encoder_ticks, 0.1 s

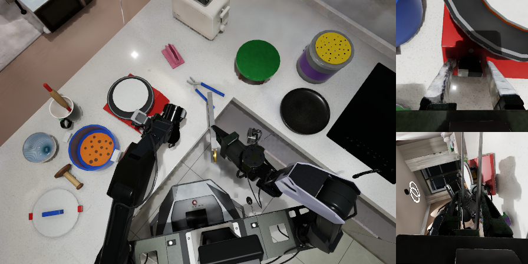R joints 41 114 -29 -76 -12 99, 371 -58 183, 83 49 -27, -34 4 -94, 26. L joints -31 143 -111 39 49 -78, 472 183 57, 47 53 -70, 77 -64 4, 49. Camera 206 25 933, 23 -4 -97, -17 -98 0
2515,3341,1716,1183,1916,3175,26,1694,3679,787,2497,2605,1163,49

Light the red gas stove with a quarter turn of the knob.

2515,3341,1716,1183,1916,3175,24,1689,3675,793,2490,2600,1168,50
